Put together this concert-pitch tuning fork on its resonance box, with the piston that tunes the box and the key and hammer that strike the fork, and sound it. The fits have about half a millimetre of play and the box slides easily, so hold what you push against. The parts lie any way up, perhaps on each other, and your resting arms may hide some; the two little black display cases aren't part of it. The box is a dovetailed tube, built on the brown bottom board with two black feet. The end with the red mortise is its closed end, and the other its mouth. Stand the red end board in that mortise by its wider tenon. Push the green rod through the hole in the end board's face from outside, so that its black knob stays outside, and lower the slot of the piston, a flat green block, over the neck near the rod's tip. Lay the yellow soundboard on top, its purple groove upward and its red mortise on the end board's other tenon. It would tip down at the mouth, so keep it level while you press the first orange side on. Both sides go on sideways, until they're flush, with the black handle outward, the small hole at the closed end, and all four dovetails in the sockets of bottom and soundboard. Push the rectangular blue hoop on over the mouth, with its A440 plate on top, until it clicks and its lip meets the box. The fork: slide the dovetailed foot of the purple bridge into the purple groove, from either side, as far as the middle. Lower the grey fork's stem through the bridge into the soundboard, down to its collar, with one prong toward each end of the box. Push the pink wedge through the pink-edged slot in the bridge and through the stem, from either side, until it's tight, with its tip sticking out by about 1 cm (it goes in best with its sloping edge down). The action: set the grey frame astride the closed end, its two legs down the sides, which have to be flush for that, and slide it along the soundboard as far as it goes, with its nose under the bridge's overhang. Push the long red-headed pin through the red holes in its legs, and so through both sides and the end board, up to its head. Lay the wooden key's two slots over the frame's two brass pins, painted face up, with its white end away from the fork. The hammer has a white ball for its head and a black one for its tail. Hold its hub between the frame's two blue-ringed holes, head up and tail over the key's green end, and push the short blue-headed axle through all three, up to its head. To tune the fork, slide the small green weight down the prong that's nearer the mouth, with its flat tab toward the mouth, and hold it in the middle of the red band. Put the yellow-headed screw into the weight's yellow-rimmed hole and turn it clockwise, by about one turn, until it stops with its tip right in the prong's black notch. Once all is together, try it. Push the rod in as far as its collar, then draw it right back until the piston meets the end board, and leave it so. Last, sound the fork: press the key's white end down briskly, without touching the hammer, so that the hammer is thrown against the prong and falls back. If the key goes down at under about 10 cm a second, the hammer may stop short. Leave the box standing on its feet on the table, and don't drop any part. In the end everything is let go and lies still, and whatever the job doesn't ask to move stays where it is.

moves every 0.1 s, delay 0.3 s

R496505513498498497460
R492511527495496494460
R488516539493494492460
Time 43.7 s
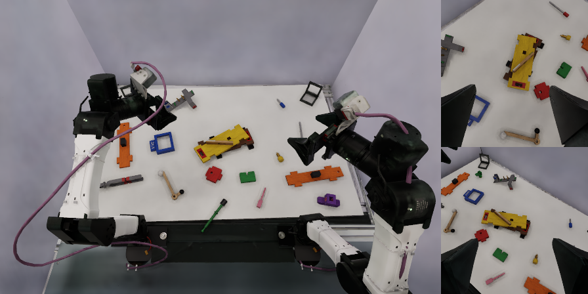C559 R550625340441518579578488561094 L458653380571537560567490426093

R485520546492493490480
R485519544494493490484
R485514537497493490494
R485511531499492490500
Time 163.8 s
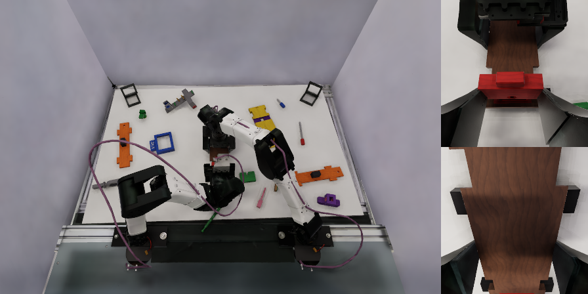C559 R497740391500597525600500502084 L498727365499526596600501501063

L500503500
hold
hold
hold
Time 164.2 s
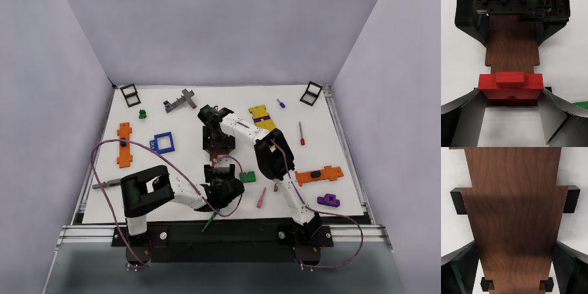C559 R497740391500597525600500502084 L498729365499526597600501501063

L500502500
L500504500
L500506500
L500507500
L500504500
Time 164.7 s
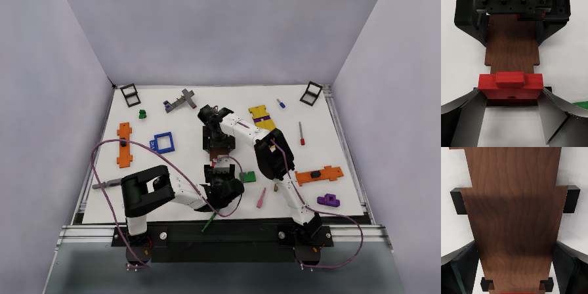C559 R497740391500597525600500502084 L498729365499526597600500501063

L500502500
L500503500
L500502500
L500502500
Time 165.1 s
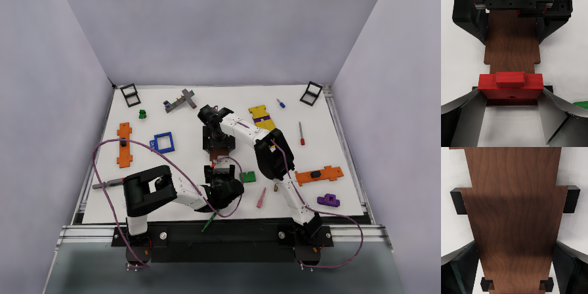C559 R497740391500597525600500502084 L498730365499526597600500501063

L500502500
L500502500
L500502500
L500502500
L500502500
L500502499
L500502499
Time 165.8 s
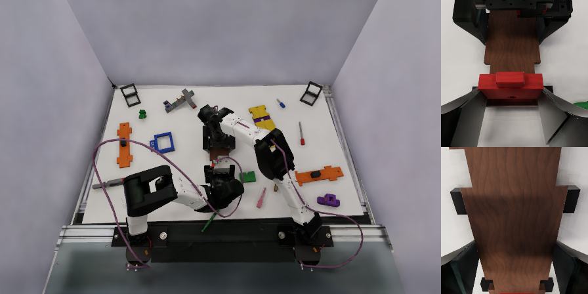C559 R497740391500597525600500502084 L498730365499525597600500501063

L500502499
R500500499499500499514 L500502500500500500516
R500501499499500499511 L500502499500500500516
R500500499499500499510 L500502499500500500515
R502501498
R502502497 L500496500
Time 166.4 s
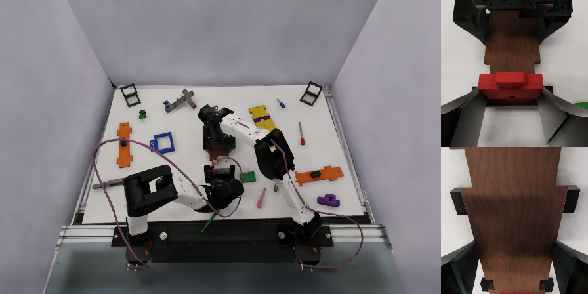C559 R497740391500597525600500502088 L498731365499525597600501501069

R502502498 L500496500
R501502498 L500496500
L501491493
L501487487
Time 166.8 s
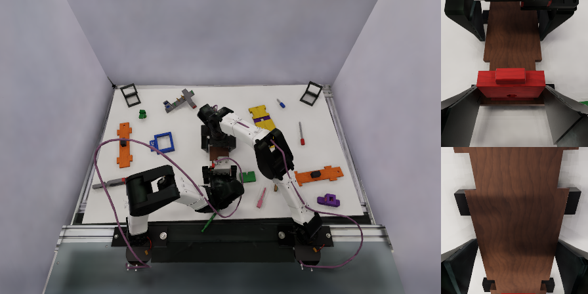C559 R497740392499597525600500502094 L498732365499526597600501501078

L500481480
L501477476
L500472475501499500500
L498469477501498501500
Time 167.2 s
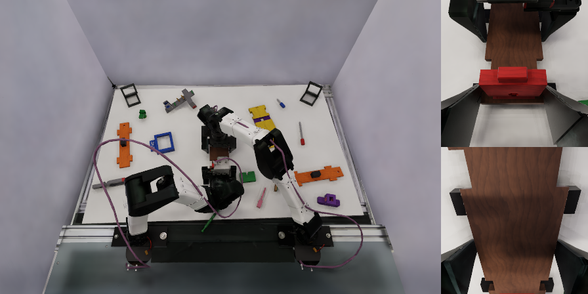C559 R497741391500597525600499502094 L497732364499527596600501501078

L492470487498499505500
L486471495494500510500
L478475501490503514500
L477478503487506517500
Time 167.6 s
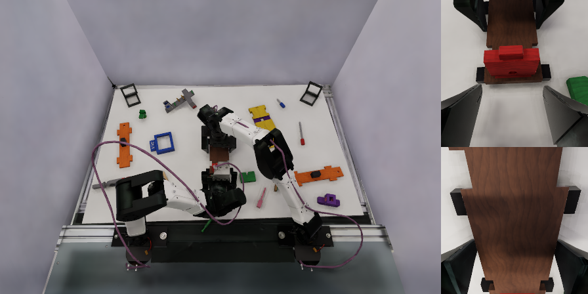C559 R497741391500597525600499502094 L498728356502530595600502498078

L474481502484508518500
L474482499483511520500
L474483496482513520500
L473482494481514519500
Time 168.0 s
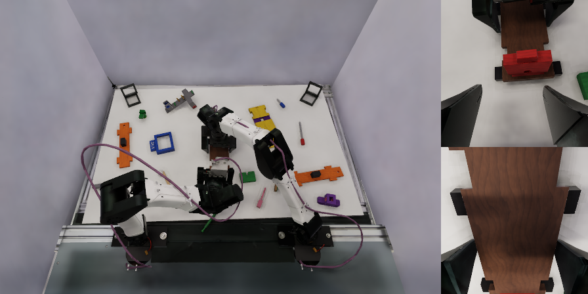C559 R497741391500597525600499502094 L491722356500540592599514494078

L472483492481515518500
L472484490481516517500
L474489489480518516500
L476492489480519515500
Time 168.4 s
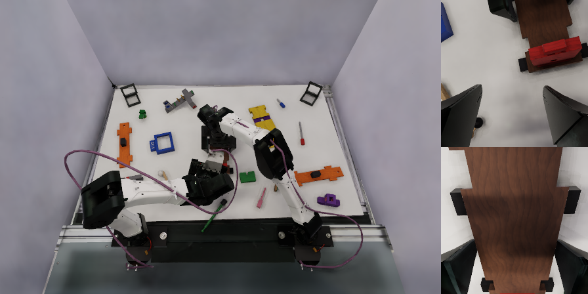C559 R497741391500597525600499502094 L482719355500555583594528481078

L481497490480520513500
L485500492481521512500
L491504494481523509500
L494507496482524507500
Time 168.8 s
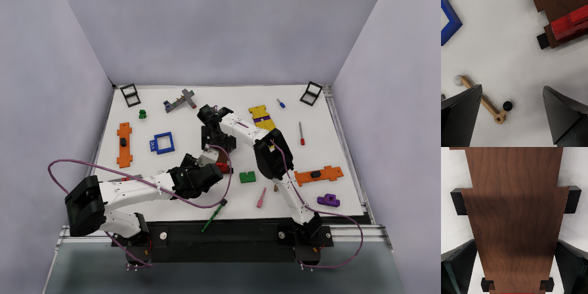C559 R497741391500597525600499502094 L473719352502570571586535463078

L498509498482525504500
L500510498483527502500
L501512497484528500500
L501514497485529499500
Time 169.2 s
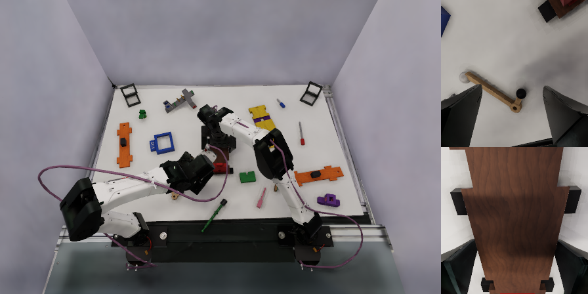C559 R497741391500597525600499502094 L468722351505581558576534445078

L502515497486530497500
L505514498487530494500
L507512500489530491500
L509511500491531489500
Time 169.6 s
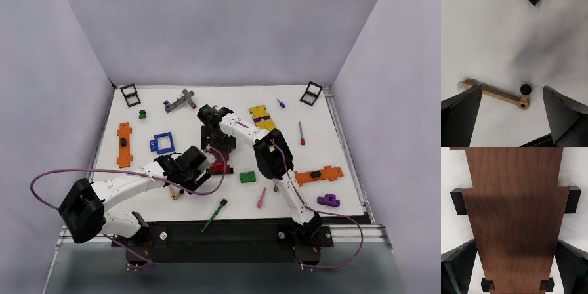C559 R497741391500597525600499502094 L466726351514590542562524426078

L510509500493531487500
L512507501495531485500
L514504502497530482500
L514502503499530481500
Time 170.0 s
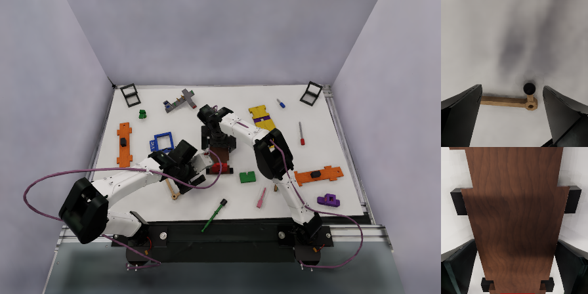C559 R497741391500597525600499502094 L465730351526593526545512412078

L515499503501529479500
L515497504503528478500
R500493499 L516495504505526477500
R501488498 L515493503506523478500
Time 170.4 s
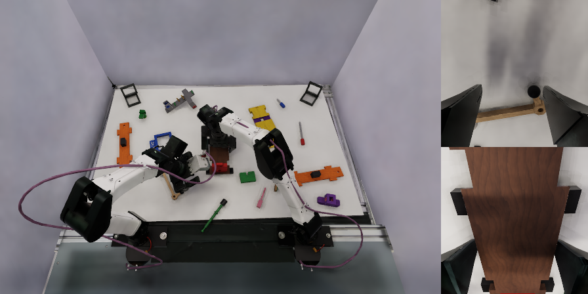C559 R497741391500597525600499502094 L465732352542589514526503403078

R500484498 L515492502506520480500
R500486498 L514492501505516485500
R501486497 L513493501505513487500
R501485497 L511493501505511488500
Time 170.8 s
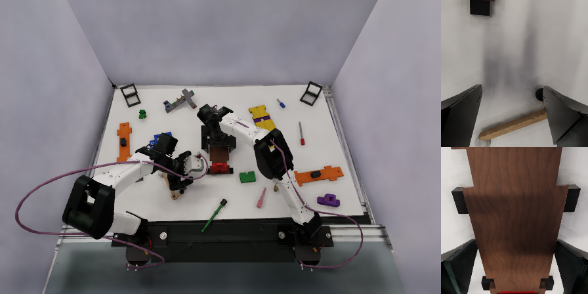C559 R497740391500597524600499502094 L465732353558581507508502400078

R501484497 L510493502505510487500
R500481498 L509492503504510487500
R500479499 L509492502504510487500
R500480499 L509492501504509488500
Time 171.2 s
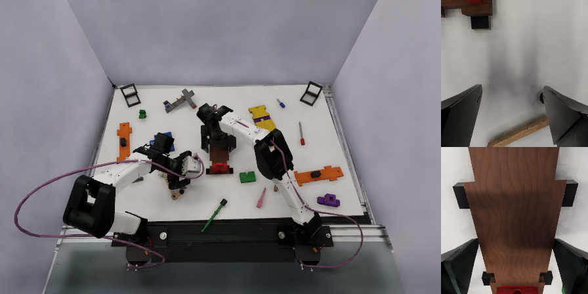C559 R497738390501597523600498502094 L467731354565576504499506400078

R500482499 L509493500503507490500
R500483500 L509494499502506492500
R500484500502500502500 L508495499501505494500
R499484501503500502500 L507495499500504494500
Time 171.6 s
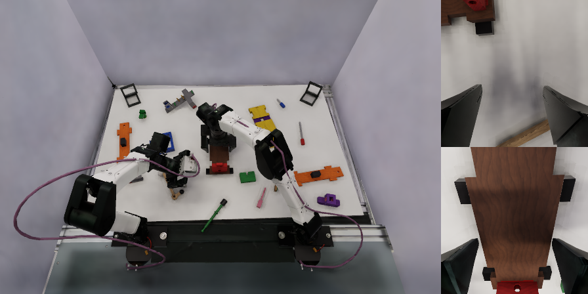C559 R497737390502597523600498502094 L467730355571571503495510401078

R499485501503500502500 L506495499500503495500
R499485501503500502500 L506496499500502495500
R499485502503500502500 L504496500500502497500
R500487501 L503497501
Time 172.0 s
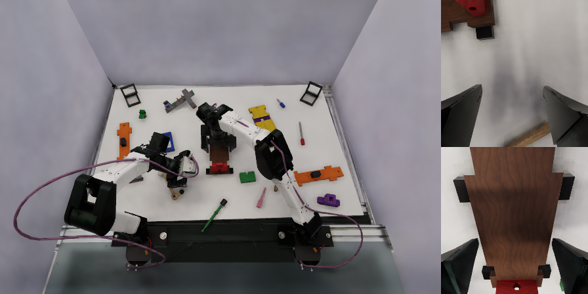C559 R497736389502597523600498502094 L468730355573568501492511401078

R501493501
hold
R502505500 L499498502
R502506499 L499498502
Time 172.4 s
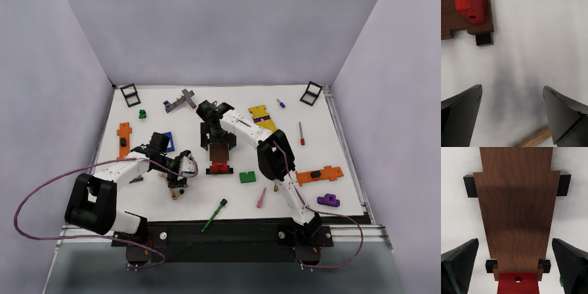C559 R497731390499597526600500502094 L469729354575566500490511401078

R502506499 L499498502
R502506499 L500498501
R502506499 L500498501
R502506499
R502506499
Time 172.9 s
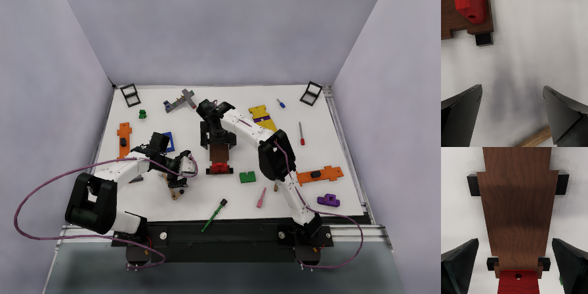C559 R497731390499597526600500502094 L469729354575566500490511401078

R502506498
R501505499
R501505499
R500503500
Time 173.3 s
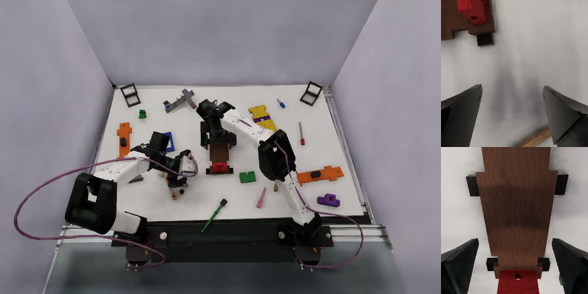C559 R497731390499597526600500502094 L469729355575566500490511401078

R500503500
R500503500
R500503500
R500503500
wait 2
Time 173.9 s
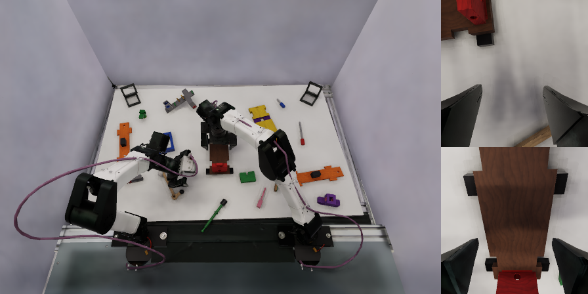C559 R497732390500597525600500502094 L469729354575566500490511401078

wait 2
R500492498 L500496503504503494500
R500484496 L500492506508506488500
R500476492500495500500 L500487508512508482500
R499468489501491500500 L501484508515510479500
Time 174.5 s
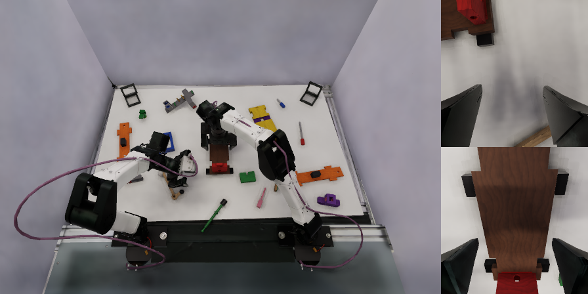C559 R497732390500597525600499502094 L469729355575566500490511401078

R497461485503483501500 L503482506517511477500
R497454481505477501500 L503482504518511476500
R498447479507473502500 L502482502518510476500
R501447476507471501500 L501483501518509476500
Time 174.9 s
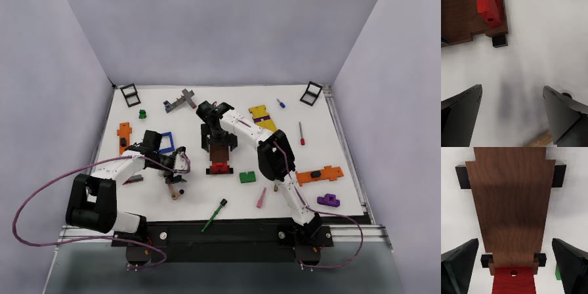C559 R498732387503597522600496505094 L467725359582557504489522403078

R504452475506470500500 L503488497513507482500
R505459476505469499500 L504493494508506487500
R507463476505469498500 L506498492503504491500
R507464476505469499500 L504501492501503493500
